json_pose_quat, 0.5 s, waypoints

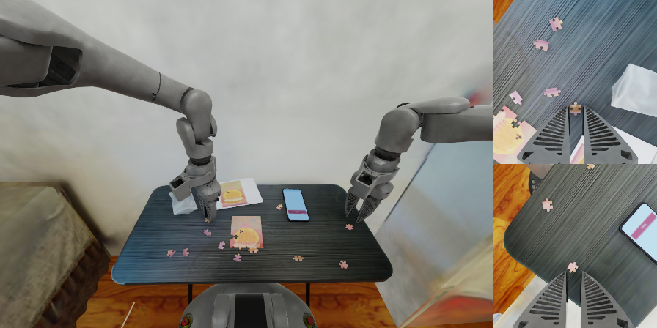R 313 -343 57, 0 0 -100, 77 64 0, 24. L 340 141 18, 1 0 -100, 77 64 0, 24. Base. Camera -112 23 575, 81 -2 -59, -1 -100 1
{"right": {"position": [0.313, -0.343, 0.057], "rotation": [0.000, 0.425, 0.905, 0.000], "gripper": 0.024}, "left": {"position": [0.340, 0.141, 0.018], "rotation": [0.003, 0.425, 0.905, 0.001], "gripper": 0.024}, "base": [0.000, 0.000, 0.000]}

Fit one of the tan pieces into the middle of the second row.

{"right": {"position": [0.312, -0.343, 0.057], "rotation": [0.000, 0.424, 0.906, 0.000]}, "left": {"position": [0.339, 0.142, 0.015], "rotation": [0.001, 0.423, 0.906, 0.000], "gripper": 0.016}}
